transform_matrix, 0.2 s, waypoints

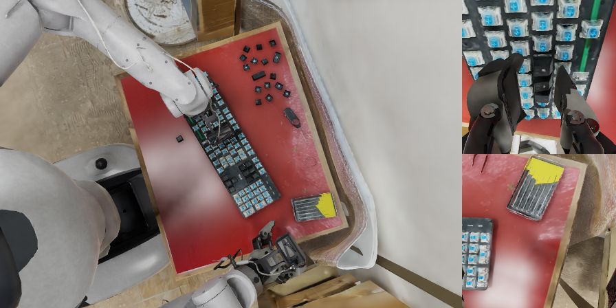R 453 -243 177, 79 12 -60, 16 -99 2, 121. L 385 169 50, 7 0 -100, -99 -12 -7, 23. Camera 383 -48 1068, 3 7 -100, 92 -40 0
right matrix: 0.593 0.165 0.788 0.453 0.112 -0.986 0.122 -0.243 0.798 0.016 -0.603 0.177; gripper: 0.121
left matrix: 0.123 -0.990 0.068 0.385 -0.992 -0.123 0.005 0.169 0.004 -0.068 -0.998 0.050; gripper: 0.023

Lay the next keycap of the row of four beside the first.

left matrix: 0.125 -0.990 0.062 0.384 -0.992 -0.125 0.006 0.171 0.001 -0.062 -0.998 0.036
